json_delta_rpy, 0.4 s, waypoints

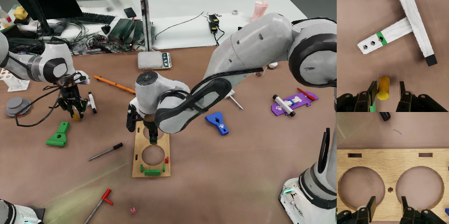R 293 14 52, -1 0 -100, 100 -7 -1, 46. L 472 379 31, -28 3 -96, -18 -98 2, 41. Camera -202 3 857, 62 -6 -79, -10 -99 0

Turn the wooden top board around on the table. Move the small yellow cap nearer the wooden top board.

{"right": {"position": {"x": 2.8, "y": 7.7, "z": -28.0}, "rotation": {"roll": -0.3, "pitch": -0.3, "yaw": -1.2}}, "left": {"position": {"x": -5.1, "y": 8.6, "z": -10.0}, "rotation": {"roll": 1.3, "pitch": -1.2, "yaw": -0.6}}}
